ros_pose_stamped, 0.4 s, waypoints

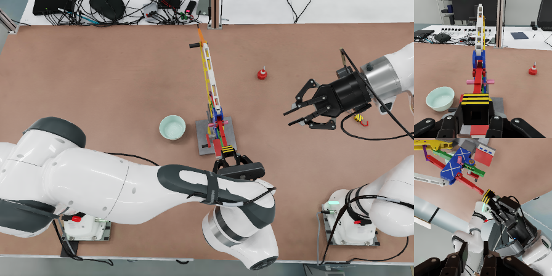R 168 -188 486, -17 80 -58, -83 -43 -35, 26. L 135 -37 294, 88 18 -43, 20 -98 -2, 35. Camera -124 9 1060, 38 3 -93, 2 -100 -3
right_pose: {position: {x: 0.1679, y: -0.1881, z: 0.4863}, orientation: {x: -0.796, y: 0.393, z: 0.286, w: 0.360}}
right_gripper: {position: 0.0255}
left_pose: {position: {x: 0.1350, y: -0.0366, z: 0.2935}, orientation: {x: -0.842, y: -0.079, z: -0.530, w: 0.060}}
left_gripper: {position: 0.0349}

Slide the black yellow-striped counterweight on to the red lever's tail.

right_pose: {position: {x: 0.1676, y: -0.1880, z: 0.4865}, orientation: {x: -0.796, y: 0.395, z: 0.286, w: 0.359}}
right_gripper: {position: 0.0258}
left_pose: {position: {x: 0.1430, y: -0.0325, z: 0.2895}, orientation: {x: -0.843, y: -0.076, z: -0.529, w: 0.060}}
left_gripper: {position: 0.0002}
